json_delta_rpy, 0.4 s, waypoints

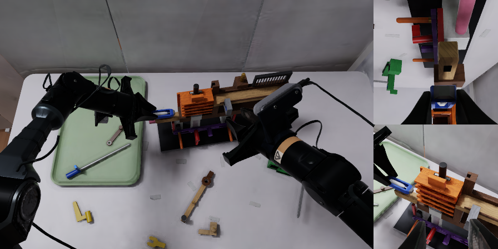R 323 -94 323, 71 47 -52, 57 -82 3, 33. L 410 99 177, 10 -70 -71, 99 14 0, 19. Camera 67 12 864, 41 -1 -91, -1 -100 0

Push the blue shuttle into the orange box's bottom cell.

{"right": {"position": {"x": -0.4, "y": -0.1, "z": -0.4}, "rotation": {"roll": -0.2, "pitch": 0.0, "yaw": 0.0}, "grip": 0.34}, "left": {"position": {"x": 1.6, "y": -9.8, "z": -0.1}, "rotation": {"roll": -0.1, "pitch": -0.3, "yaw": 0.3}, "grip": 0.00}}
